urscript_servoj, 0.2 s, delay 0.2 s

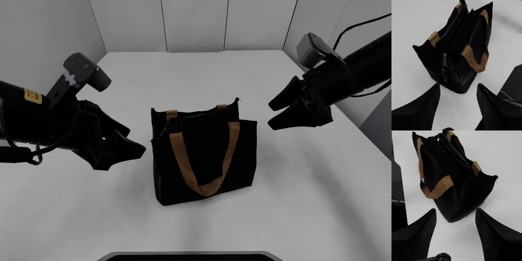R joints 2 87 -64 45 63 -90, 317 -160 221, 19 64 -74, 95 -31 -2, 55. L joints -30 66 -44 -21 33 33, 245 110 217, 43 -51 -74, -76 -64 0, 53. Camera 34 -9 437, 73 2 -68, 1 -100 -1
servoj([0.0318, 1.5175, -1.1088, 0.7844, 1.0941, -1.5635]) # right
rq_move(115) # right
servoj([-0.5309, 1.1435, -0.7711, -0.3645, 0.5814, 0.5715]) # left
rq_move(120) # left

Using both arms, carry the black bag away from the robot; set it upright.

servoj([0.1117, 1.5910, -1.0820, 0.8324, 0.9734, -1.5929]) # right
rq_move(117) # right
servoj([-0.5815, 1.2713, -0.7573, -0.3980, 0.4329, 0.5912]) # left
rq_move(123) # left
